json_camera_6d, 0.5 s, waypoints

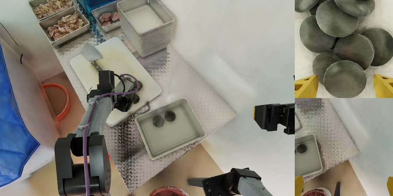R 336 25 424, -1 -25 97, 100 -9 -2, 93. L -115 7 773, 19 2 98, 85 49 -17, 60. Camera 750, 0 -44 -90
{"right": {"position": [0.336, 0.025, 0.424], "rotation": [-0.090, -0.964, -0.248, 0.996, -0.089, -0.017], "gripper": 0.093}, "left": {"position": [-0.115, 0.007, 0.773], "rotation": [0.484, -0.872, -0.070, 0.855, 0.489, -0.175], "gripper": 0.060}}

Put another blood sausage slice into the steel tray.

{"right": {"position": [0.336, 0.025, 0.424], "rotation": [-0.089, -0.965, -0.247, 0.996, -0.087, -0.017], "gripper": 0.093}, "left": {"position": [-0.115, 0.007, 0.772], "rotation": [0.486, -0.872, -0.063, 0.856, 0.489, -0.170], "gripper": 0.040}}
